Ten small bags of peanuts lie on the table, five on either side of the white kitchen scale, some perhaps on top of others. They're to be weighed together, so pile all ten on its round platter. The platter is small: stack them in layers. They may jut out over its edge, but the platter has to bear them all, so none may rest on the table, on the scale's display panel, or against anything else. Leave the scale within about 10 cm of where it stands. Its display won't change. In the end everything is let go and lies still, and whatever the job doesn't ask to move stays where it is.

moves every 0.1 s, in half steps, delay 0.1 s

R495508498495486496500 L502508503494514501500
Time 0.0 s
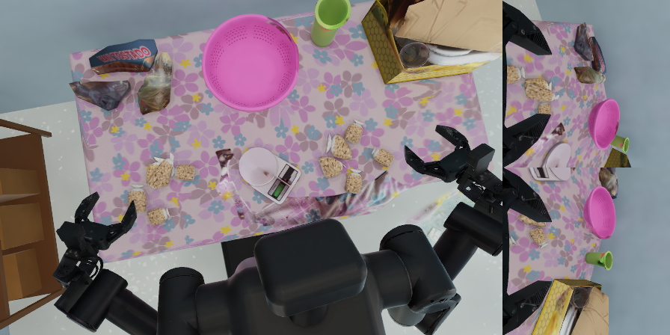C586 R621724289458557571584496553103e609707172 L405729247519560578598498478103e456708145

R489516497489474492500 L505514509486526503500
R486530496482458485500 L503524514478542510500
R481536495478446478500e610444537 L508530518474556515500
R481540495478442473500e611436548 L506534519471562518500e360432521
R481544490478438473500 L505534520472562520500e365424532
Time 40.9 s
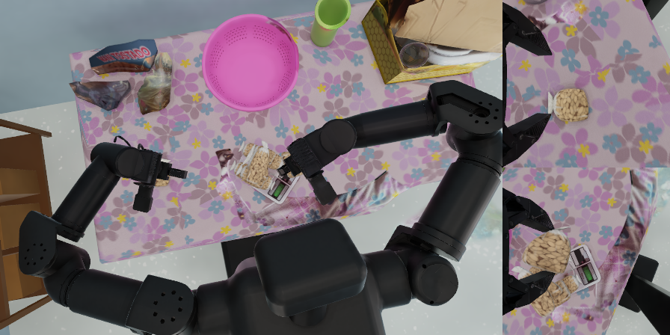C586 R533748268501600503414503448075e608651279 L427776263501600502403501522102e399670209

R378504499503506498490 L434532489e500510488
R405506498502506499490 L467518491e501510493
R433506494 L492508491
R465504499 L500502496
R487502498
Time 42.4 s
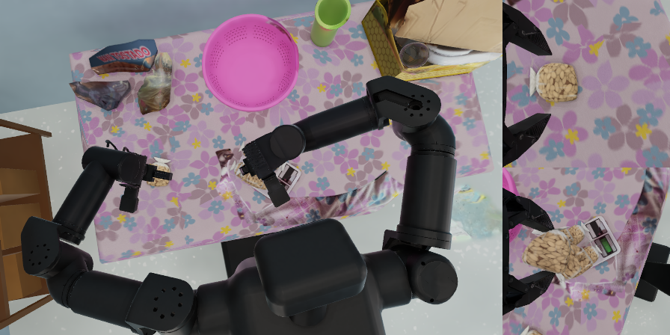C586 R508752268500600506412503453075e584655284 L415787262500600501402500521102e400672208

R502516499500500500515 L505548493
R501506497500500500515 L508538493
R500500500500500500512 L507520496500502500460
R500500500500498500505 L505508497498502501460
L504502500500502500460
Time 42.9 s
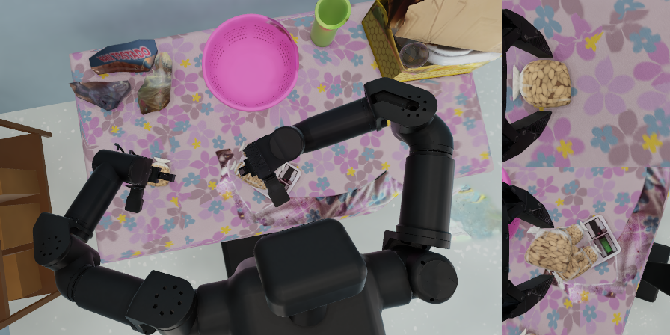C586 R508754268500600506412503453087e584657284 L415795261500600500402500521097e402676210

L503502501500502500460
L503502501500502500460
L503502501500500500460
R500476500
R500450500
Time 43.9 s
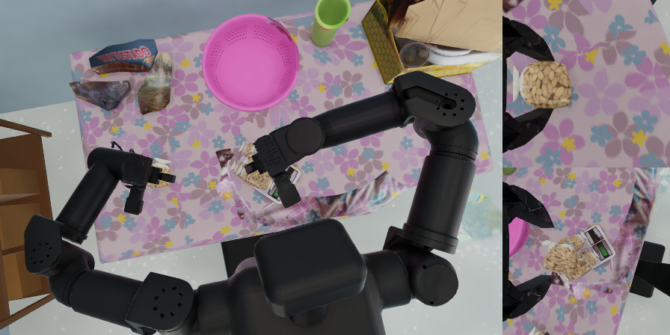C586 R517737269500600505409502459088e596648282 L420783259500600499402500522086e400672208

R618496519497526499500 L553400514
R621500519498526501500 L577412514503498498490
R620500518497526502500 L588420515503496498490
R615498518496528500500 L604430513504496500490
R609498519497526502500 L616438511503498498490
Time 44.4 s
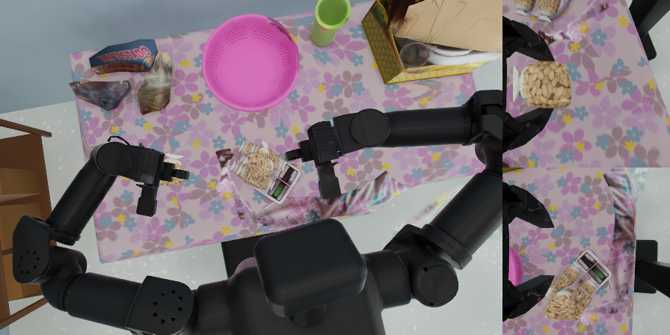C586 R547737275501600502402501481088e626647269 L438760261500600500401500516085e399668209

R584498515498520501500 L621440508503498496490e518526531
R560500510498516501500 L620440510503498498490e524532539
R531500506500508500500 L631452505503498496490
R511500503 L634458503503498496490
L635468504503498496490
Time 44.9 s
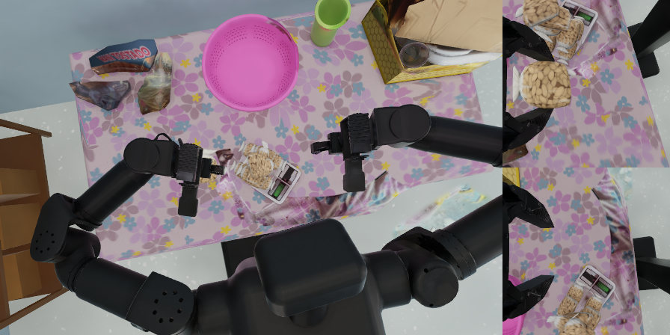C586 R563737277500600501400500495088e640647256 L465747263501600502401500511085e403673217

L639480507503498498490
L640492504503498496490
L639498502503498496490
L607502499e565510562
L583502497501500497490e546492550
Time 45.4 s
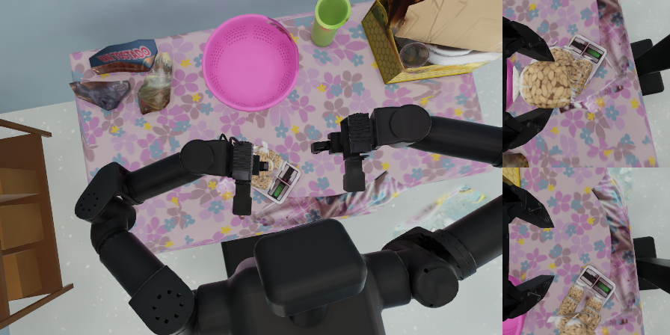C586 R563737277500600501400500495088e640647256 L501743265502600504400502505085e420683235

L535498506
L512498505
L500498504
L502498503
hold
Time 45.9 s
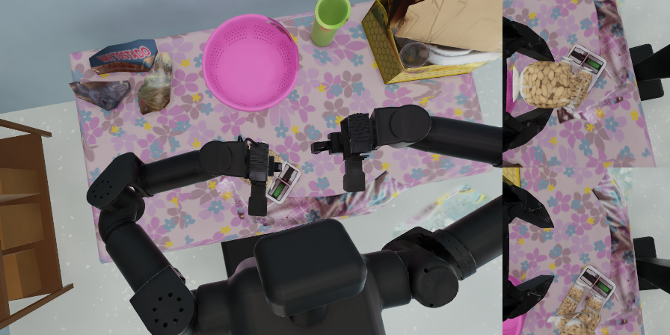C586 R563737277500600501400500495088e640647256 L508743265502600504400502505085e426682241

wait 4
L499510494
L499520489501500497490
L498526488
L495526491e493482504
L497516495498500501514e494478510
L491502505502500503514
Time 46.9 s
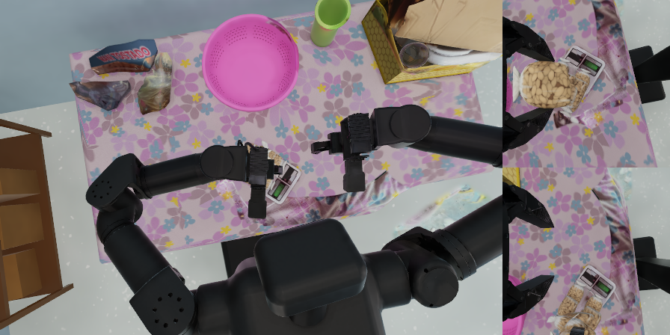C586 R563737277500600501400500495088e640647256 L509748263504600505400504505085e425682240

L495500503501500502512
L497502499500500500506
hold
hold
hold
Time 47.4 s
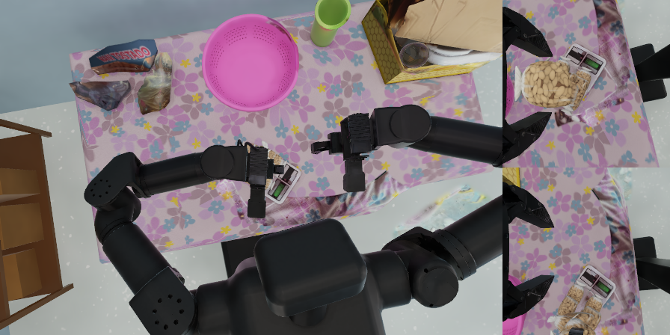C586 R563737277500600501400500495088e640647256 L509748264503600505400503506098e424681241

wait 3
L500472500
L500444500
L492416507502496499500
L484402504503492501500e477436513
L443430500501476502500e447436479
L403460495499462503500
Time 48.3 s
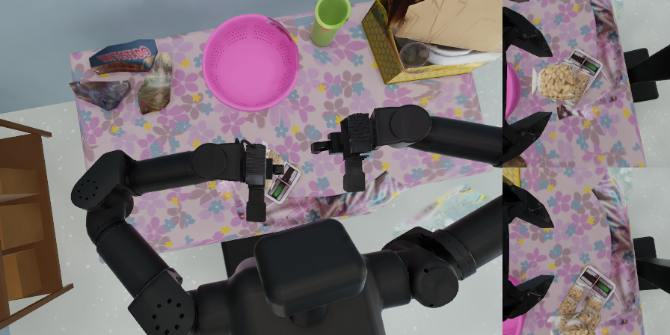C586 R563737277500600501400500495088e640647256 L505732262503600503400503500098e420673240

L384486485497456502500
L383496483497454502500
L406502484495464503500
L431500488497474502500
L468500495498486501500e481480470
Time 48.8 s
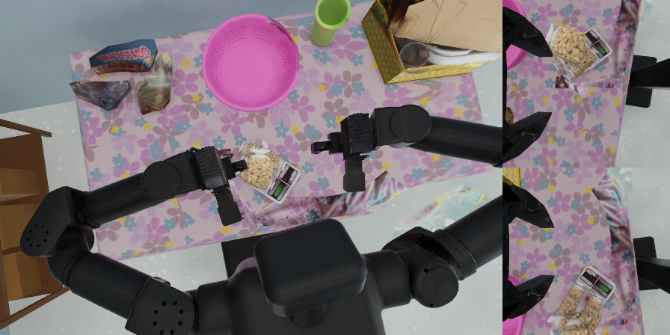C586 R563737277500600501400500495088e640647256 L482729259500600501405501468098e403665222

L490500499e493486492
hold
hold
hold
hold
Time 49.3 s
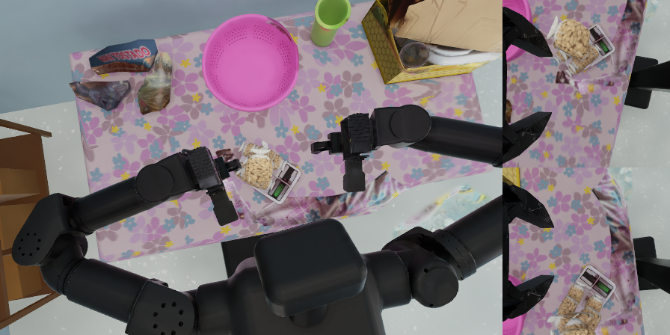C586 R563737277500600501400500495088e640647256 L478729258500600500407500462098e401663219

hold
hold
hold
hold
hold
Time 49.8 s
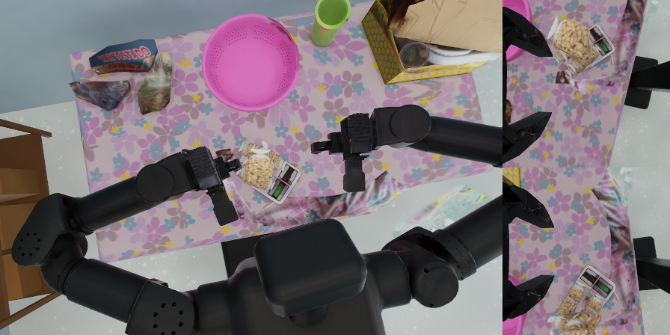C586 R563737277500600501400500495088e640647256 L478729258500600500407500462098e401663219

hold
hold
hold
hold
hold
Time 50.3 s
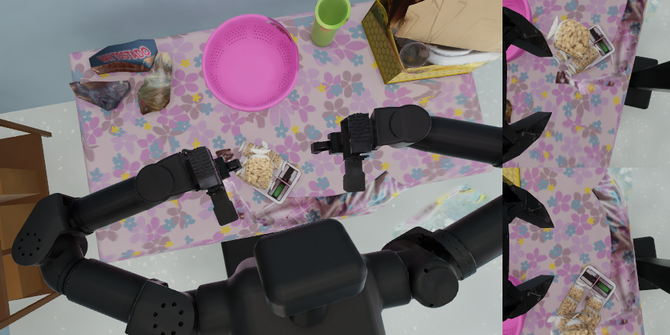C586 R563737277500600501400500495088e640647256 L478729258500600500407500462098e401663219

done
